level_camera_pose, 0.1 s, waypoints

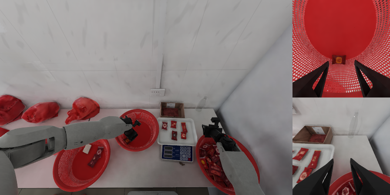R 428 730 368, 0 57 82, 100 0 0, 45. L -122 832 338, 2 100 3, 72 0 -69, 69. Base. Camera 912, 0 75 66, 100 0 0
R607683342500557582600500500045 L469708334502600503572500431069 B500500500

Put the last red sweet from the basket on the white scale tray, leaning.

R607683342501557582600500499046 L467710334500600502572501431070
